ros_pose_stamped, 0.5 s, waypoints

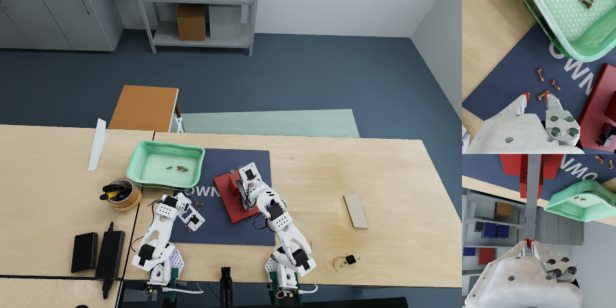R 202 -50 199, 73 44 -53, -53 85 -2, 0. L 168 139 78, 24 -6 -97, 69 -69 22, 20. Camera -103 -3 871, 52 -1 -85, 2 -100 2
right_pose: {position: {x: 0.2021, y: -0.0498, z: 0.1993}, orientation: {x: -0.246, y: 0.838, z: 0.124, w: 0.471}}
right_gripper: {position: 0.0000}
left_pose: {position: {x: 0.1681, y: 0.1385, z: 0.0781}, orientation: {x: 0.913, y: 0.387, z: 0.101, w: 0.077}}
left_gripper: {position: 0.0203}

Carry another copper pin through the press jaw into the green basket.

right_pose: {position: {x: 0.2021, y: -0.0498, z: 0.1991}, orientation: {x: -0.246, y: 0.838, z: 0.124, w: 0.470}}
left_pose: {position: {x: 0.1376, y: 0.1264, z: 0.0447}, orientation: {x: 0.989, y: 0.141, z: 0.044, w: 0.019}}
left_gripper: {position: 0.0200}
